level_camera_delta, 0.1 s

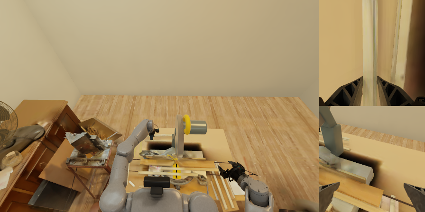R 403 940 316, -23 60 77, 95 -2 30, 78. L -84 1194 674, 14 97 19, 3 18 -98, 16. Camera 1239, -1 75 66, 100 2 0

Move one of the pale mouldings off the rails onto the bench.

L520507502503504500484
